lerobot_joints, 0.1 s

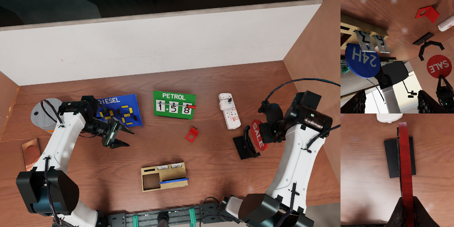R joints -36 86 88 -80 -6 -39, 247 -413 234, 24 -5 -97, 5 -100 7, 7. L joints -5 105 90 -87 51 -44, 295 101 199, -18 -76 -62, 76 -51 40, 45. Camera 49 -50 878, 45 -3 -89, -10 -99 -2
{"right_j1.pos": -36.4, "right_j2.pos": 85.6, "right_j3.pos": 88.1, "right_j4.pos": -80.0, "right_j5.pos": -6.1, "right_j6.pos": -39.3, "right_grip.pos": 7, "left_j1.pos": -5.3, "left_j2.pos": 105.5, "left_j3.pos": 90.2, "left_j4.pos": -86.5, "left_j5.pos": 51.3, "left_j6.pos": -43.8, "left_grip.pos": 47}

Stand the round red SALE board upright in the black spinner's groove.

{"right_j1.pos": -37.3, "right_j2.pos": 86.7, "right_j3.pos": 86.5, "right_j4.pos": -78.6, "right_j5.pos": -7.1, "right_j6.pos": -40.2, "right_grip.pos": 0, "left_j1.pos": -5.3, "left_j2.pos": 105.5, "left_j3.pos": 90.2, "left_j4.pos": -86.5, "left_j5.pos": 51.3, "left_j6.pos": -43.8, "left_grip.pos": 48}
